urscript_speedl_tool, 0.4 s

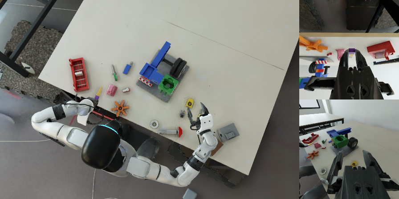R 202 1176 245, -29 20 94, 96 1 30, 57. L -277 1358 317, 17 87 45, -93 -1 36, 18. Camera 1398, 0 97 23, 100 0 0

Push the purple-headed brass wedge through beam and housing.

speedl(in_tool([0.000, 0.000, 0.000, 0.00, 0.00, 0.00]), a=5) # right
rq_move(82) # right
speedl(in_tool([-0.125, -0.187, -0.044, 0.45, -0.03, -0.26]), a=5) # left
rq_move(255) # left
